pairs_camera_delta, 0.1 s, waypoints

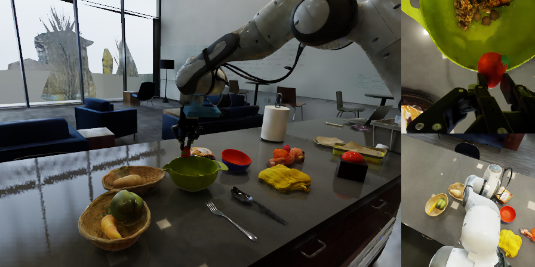R -60 54 942, -12 96 25, -87 2 -49, 24. Camera 446, 5 -96 -27

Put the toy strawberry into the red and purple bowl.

position x=+98 y=-6 z=+49 rotation rx=+1.0 ry=+0.3 rz=-1.0 grip=-23
